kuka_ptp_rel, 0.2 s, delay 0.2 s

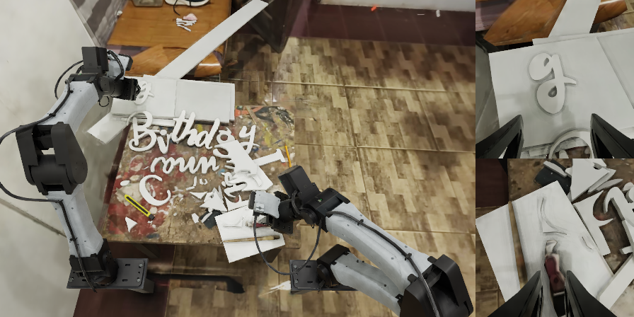R joints 35 58 31 -38 -25 -43, 141 -126 83, 7 56 -82, 99 -12 0, 22. L joints 3 121 102 -30 9 12, 564 314 144, 65 -12 -75, -20 -98 -2, 60. Camera -107 -44 883, 48 -1 -88, 1 -100 1

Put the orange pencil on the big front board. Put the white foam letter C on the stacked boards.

R: PTP_REL {A1 -3.32, A2 6.85, A3 5.22, A4 -1.80, A5 3.79, A6 6.47}
R: GRIP(22.3)
L: PTP_REL {A1 -3.38, A2 -9.94, A3 -14.17, A4 3.99, A5 -5.18, A6 -6.83}
L: GRIP(49.1)
